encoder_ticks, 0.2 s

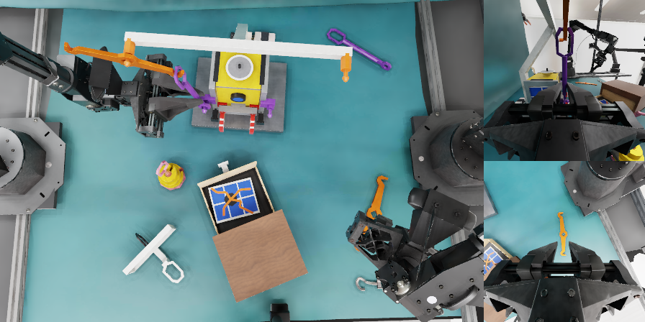R joints 42 4 26 -10 89 163, -142 -267 117, 45 -23 -86, -45 -89 0, 26. L joints 32 23 57 37 -95 -6, 97 78 147, -10 -97 22, -99 10 0, 8. Camera -150 0 778, 20 -1 -98, -2 -100 0
2529,2090,2340,1936,3063,3900,26,2413,2307,2700,2474,969,1977,8

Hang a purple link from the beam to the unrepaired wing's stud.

2529,2090,2340,1935,3063,3900,26,2413,2308,2702,2470,963,1983,26
